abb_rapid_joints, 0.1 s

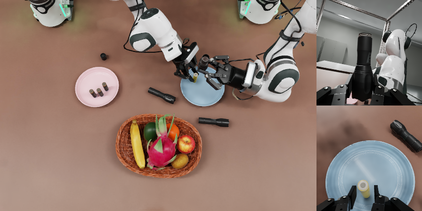R joints 71 49 -14 -102 -19 191 31, 368 176 47, 37 55 -75, 83 -56 0, 36. L joints -1 34 -7 -126 -89 76 144, 421 181 244, -22 -93 30, -94 29 19, 38. Camera 856 33 1050, -33 -2 -94, 0 100 -2
T_ROB_R: MoveAbsJ [71.4,49.0,-13.7,-101.6,-19.1,191.1,31.2], vmax, fine, tool0;
T_ROB_R: g_MoveTo 35.8;
T_ROB_L: MoveAbsJ [-1.2,33.6,-6.5,-125.5,-88.7,75.6,144.2], vmax, fine, tool0;
T_ROB_L: g_MoveTo 37.8;

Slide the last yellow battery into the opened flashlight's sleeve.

T_ROB_R: MoveAbsJ [71.4,49.0,-13.7,-101.6,-19.1,191.1,31.1], vmax, fine, tool0;
T_ROB_R: g_MoveTo 32.2;
T_ROB_L: g_MoveTo 0.0;
